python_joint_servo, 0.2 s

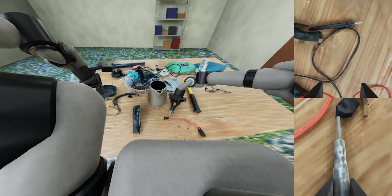R joints -69 47 -79 -90 10 -31 -76, 388 -95 21, -43 28 -86, 53 85 1, 13. L joints -37 126 -19 -144 56 31 -57, 369 292 184, 11 -23 -97, -91 -42 0, 30. Torso joints 334. Base. Camera 64 59 449, 70 2 -71, 2 -100 -1
right.servo_j([-1.208, 0.825, -1.387, -1.573, 0.171, -0.543, -1.328])
right.gripper.move(0.013)
left.servo_j([-0.653, 2.206, -0.326, -2.515, 0.970, 0.537, -0.989])
left.gripper.move(0.030)
torso.move(0.334)
base.move(0.000, 0.000, 0.000)

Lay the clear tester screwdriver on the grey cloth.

right.servo_j([-1.231, 0.868, -1.383, -1.573, 0.241, -0.449, -1.315])
right.gripper.move(0.000)
